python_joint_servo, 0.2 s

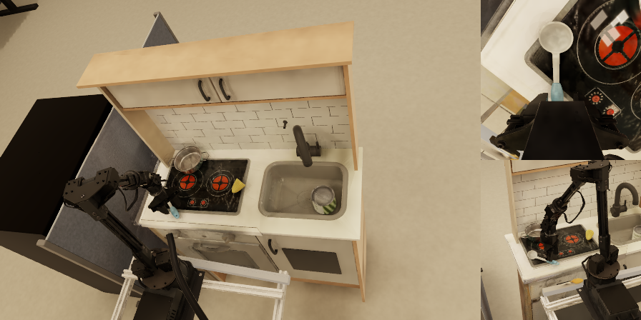R joints 25 9 46 2 33 -24, 205 100 38, 1 1 -100, 73 -68 0, 32. Camera -167 -511 916, 49 39 -78, 25 -92 -30
arm.servo_j([0.438, 0.160, 0.794, 0.034, 0.580, -0.425])
arm.gripper.move(0.032)

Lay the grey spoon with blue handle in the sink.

arm.servo_j([0.449, 0.227, 0.797, 0.026, 0.529, -0.417])
arm.gripper.move(0.033)
